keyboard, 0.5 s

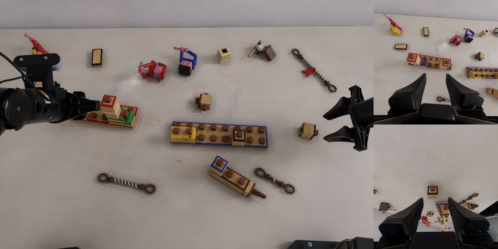R 361 627 327, -47 88 9, -21 -1 -98, 57. L -240 519 325, 10 84 54, 100 -8 -5, 46. Camera 698, 0 88 47, 100 0 0

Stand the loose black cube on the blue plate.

R> d4 f23 w7 e2 j6 L> s1
